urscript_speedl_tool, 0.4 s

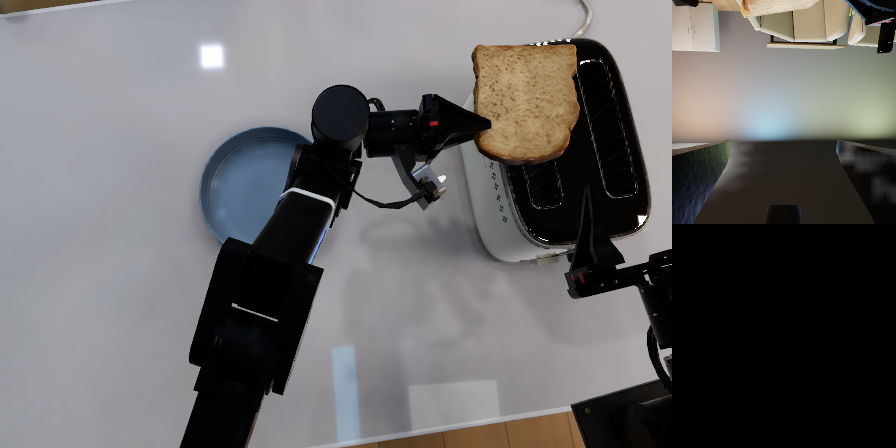R 273 473 117, -23 5 97, -97 2 -23, 84. L 179 639 235, 100 0 6, 0 -100 1, 21. Camera 839, 0 99 17, 100 0 0

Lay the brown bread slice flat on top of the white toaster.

speedl(in_tool([0.000, 0.000, 0.000, 0.00, 0.00, 0.00]), a=5) # right
rq_move(0) # right
speedl(in_tool([0.001, 0.000, 0.012, 0.00, 0.00, 0.00]), a=5) # left
rq_move(255) # left
